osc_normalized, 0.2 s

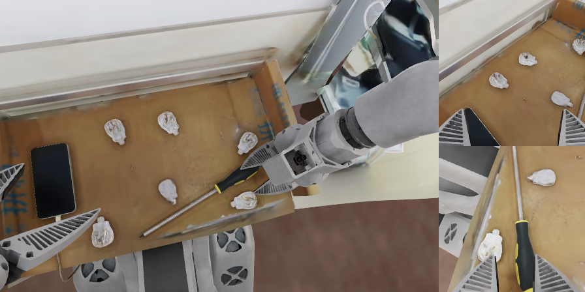R 470 -213 74, -11 33 -94, 95 30 -1, 47. L 492 125 174, 47 -39 -79, -65 -76 0, 119. Camera 444 -53 588, 20 -19 -96, -18 -97 15

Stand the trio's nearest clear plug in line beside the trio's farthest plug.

[-0.093, -0.032, -0.017, 0.008, 0.000, -0.106, 0.19, 0.000, 0.000, 0.000, 0.000, 0.000, 0.000, -0.98]
